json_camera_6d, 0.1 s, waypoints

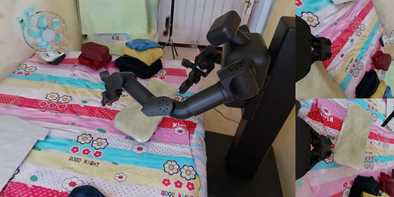R 218 -50 1416, -52 62 59, 11 -63 77, 0. L -245 27 1296, -31 31 90, 86 -31 40, 0. Camera 969, 1 -77 -63
{"right": {"position": [0.218, -0.050, 1.416], "rotation": [-0.844, -0.469, -0.260, 0.115, -0.631, 0.767], "gripper": 0.000}, "left": {"position": [-0.245, 0.027, 1.296], "rotation": [-0.408, -0.897, 0.172, 0.860, -0.314, 0.404], "gripper": 0.000}}

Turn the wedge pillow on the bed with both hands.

{"right": {"position": [0.217, -0.034, 1.418], "rotation": [-0.857, -0.455, -0.241, 0.115, -0.626, 0.771], "gripper": 0.000}, "left": {"position": [-0.244, 0.027, 1.311], "rotation": [-0.393, -0.900, 0.191, 0.873, -0.300, 0.384], "gripper": 0.000}}
